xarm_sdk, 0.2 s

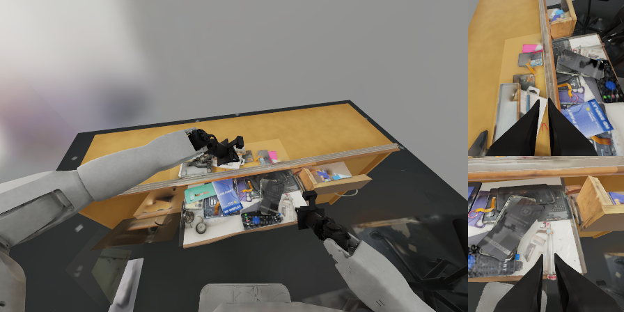R 418 -213 59, 69 11 -72, 15 -99 -1, 18. L 603 46 165, 17 -66 -73, -99 -10 -14, 14. Base. Camera 160 59 727, 63 0 -77, 0 -100 0
right.set_servo_cartesian([417.5, -213.1, 59.4, -179.5, -44.2, 8.2])
right.set_gripper_position(174)
left.set_servo_cartesian([602.6, 46.0, 164.6, -169.0, -42.1, -91.9])
left.set_gripper_position(135)
base.move(0.0, 0.0, 0.0)

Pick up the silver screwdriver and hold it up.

right.set_servo_cartesian([420.5, -216.3, 61.9, -180.0, -44.7, 8.0])
right.set_gripper_position(167)
left.set_servo_cartesian([593.6, 34.8, 168.9, -170.6, -43.0, -91.0])
left.set_gripper_position(131)
base.move(0.0, -0.1, 0.0)
